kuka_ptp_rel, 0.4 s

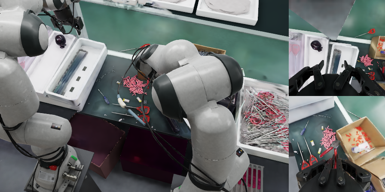R joints 56 18 -24 -134 57 162 -83, 490 -12 103, 19 30 -94, 90 -43 5, 10. L joints 7 9 9 -116 -7 126 12, 563 448 240, 3 -6 -100, 12 -99 7, 78. Camera -240 -148 1151, 51 14 -85, 26 -96 0

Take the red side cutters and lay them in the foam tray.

R: PTP_REL {A1 3.92, A2 -3.52, A3 -1.16, A4 2.69, A5 -12.67, A6 -3.76, A7 13.15}
R: GRIP(0.4)
L: PTP_REL {A1 -5.05, A2 1.35, A3 -4.12, A4 5.13, A5 -2.68, A6 -12.79, A7 -16.51}
L: GRIP(77.5)
